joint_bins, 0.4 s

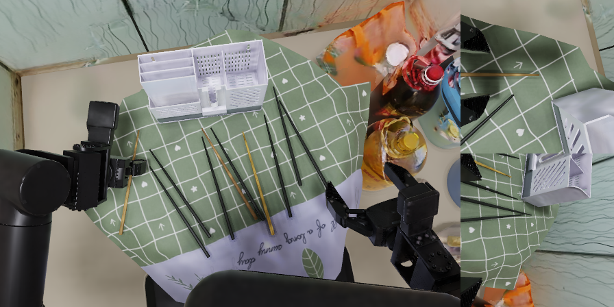R joints 57 -8 -3 -145 -6 27 4, 269 -216 154, 80 15 -58, 16 -99 -2, 82. L joints -7 28 -9 -109 58 88 30, 371 233 45, 27 -8 -96, -28 -96 0, 21. Camera 176 35 908, 21 -3 -98, -16 -99 0

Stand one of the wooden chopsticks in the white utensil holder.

128 128 128 128 128 128 128 255 121 142 102 146 134 98 127 65
